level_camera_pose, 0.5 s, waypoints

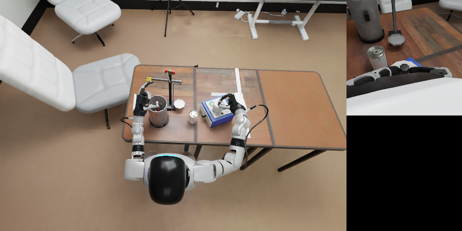R 266 902 589, -78 51 36, 41 -1 91, 14, tips -19 121 166, -20 146 170, -20 111 95, -39 113 88, -57 125 83. L -87 789 566, 88 -43 19, -38 -41 83, 104, tips 4 71 174, 4 198 174, 13 112 98, 34 115 95, 53 125 92. Camera 1067, 0 87 49, 100 0 0
R566725397422551536541499591014t500500500i500500500m500500500r500500500l500500500 L478697392588457519462459583104t500500500i500500500m500500500r500500500l500500500

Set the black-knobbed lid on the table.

R563719391419550531535498594000t500499500
